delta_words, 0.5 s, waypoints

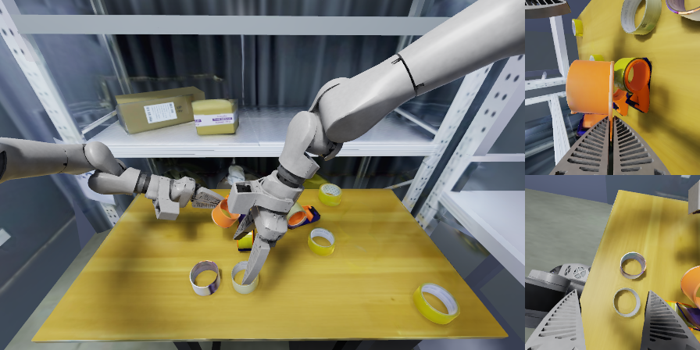R -49 462 307, -41 90 -11, -25 1 97, 113. L -132 498 537, 83 51 24, -53 85 2, 4. Base. Camera 649, 0 58 82, 100 0 0

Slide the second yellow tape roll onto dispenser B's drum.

R right 108 down 44 away 116 cw 23 tipleft 1 open 1 L tipaway 0 close 4 B500500500
